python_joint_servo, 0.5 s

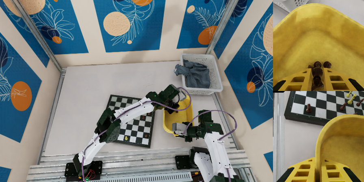R joints -10 45 28 -62 -47 -93, 142 -209 104, 26 70 -67, 96 -15 22, 5. L joints -61 134 123 -38 3 2, 295 -232 133, 27 -59 -76, -90 -44 2, 12. Camera -138 4 954, 55 -1 -83, -5 -100 -2
right.servo_j([-0.178, 0.786, 0.490, -1.086, -0.825, -1.628])
right.gripper.move(0.005)
left.servo_j([-1.057, 2.345, 2.148, -0.667, 0.046, 0.038])
left.gripper.move(0.012)

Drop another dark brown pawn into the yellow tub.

right.gripper.move(0.000)
left.servo_j([-1.073, 2.346, 2.142, -0.605, -0.001, 0.008])
left.gripper.move(0.000)
